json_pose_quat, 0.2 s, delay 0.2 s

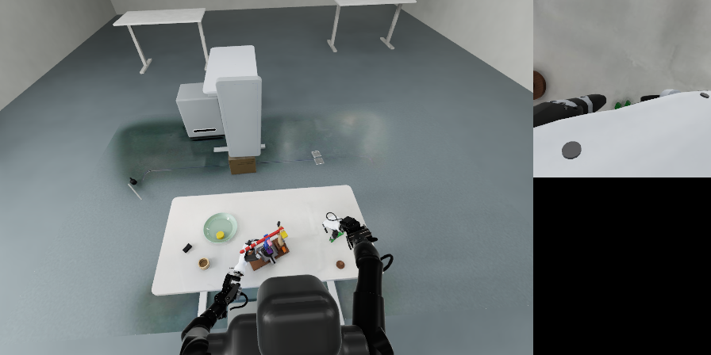R 508 -309 76, -22 23 -95, 94 31 -14, 32, tips -27 115 186, -32 171 207, -38 125 157, -59 130 148, -79 136 140. L 446 61 137, 31 -90 29, 95 31 -7, 40, tips 10 111 197, 11 185 203, 23 127 151, 45 133 146, 66 138 140. Camera -45 34 1238, 65 -2 -76, -5 -100 -2
{"right": {"position": [0.508, -0.309, 0.076], "rotation": [0.158, -0.588, -0.793, -0.029], "gripper": 0.032, "thumb": [-0.027, 0.115, 0.186], "index": [-0.032, 0.171, 0.207], "middle": [-0.038, 0.125, 0.157], "ring": [-0.059, 0.130, 0.148], "little": [-0.079, 0.136, 0.140]}, "left": {"position": [0.446, 0.061, 0.137], "rotation": [0.637, 0.328, 0.497, -0.489], "gripper": 0.040, "thumb": [0.010, 0.111, 0.197], "index": [0.011, 0.185, 0.203], "middle": [0.023, 0.127, 0.151], "ring": [0.045, 0.133, 0.146], "little": [0.066, 0.138, 0.140]}}

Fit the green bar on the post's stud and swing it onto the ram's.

{"right": {"position": [0.518, -0.342, 0.055], "rotation": [0.057, -0.528, -0.847, -0.010], "gripper": 0.037, "thumb": [-0.027, 0.116, 0.186], "index": [-0.032, 0.170, 0.207]}, "left": {"gripper": 0.045, "thumb": [0.010, 0.112, 0.197], "index": [0.011, 0.184, 0.203]}}
